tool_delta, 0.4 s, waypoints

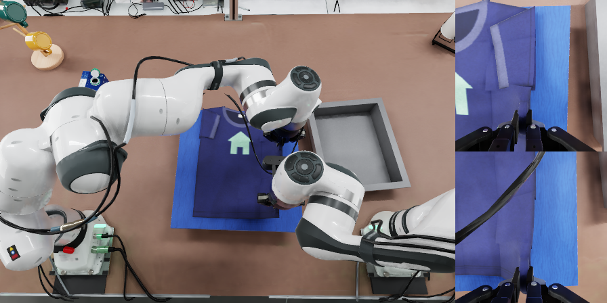R 134 861 164, 1 100 -1, 100 -1 -7, 12. L 160 875 374, 0 100 0, 100 0 -6, 12. Camera 1037, -2 93 37, 100 2 0

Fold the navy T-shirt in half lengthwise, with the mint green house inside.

R495428409497501499488 L499415400496500501488
